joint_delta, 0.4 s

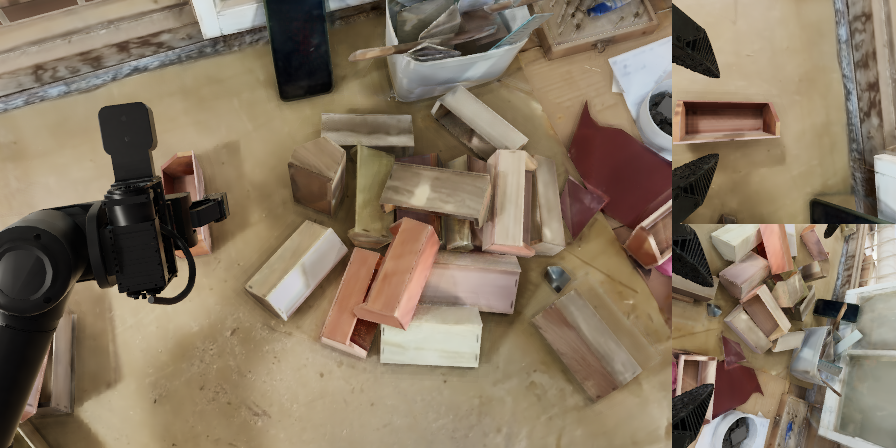R joints 23 -24 -70 -151 5 74 97, 266 -436 200, 73 34 -59, 41 -91 -1, 95. L joints -56 29 -43 -93 124 59 85, 548 98 78, 49 -8 -87, -16 -99 0, 78. Camera 153 17 944, 33 -11 -94, -31 -95 0

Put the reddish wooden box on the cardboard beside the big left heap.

L508479488531436495453499
